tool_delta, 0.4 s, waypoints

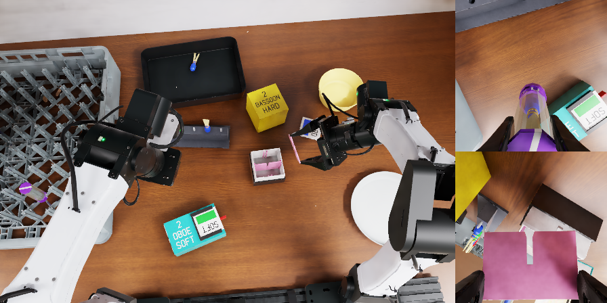R 158 815 324, -75 66 6, 34 46 -82, 64. L -141 707 245, 6 97 25, 96 1 -27, 26. Camera 915, -1 93 36, 100 1 0

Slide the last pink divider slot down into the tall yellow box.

R456475510500484532494 L500500500500500500474
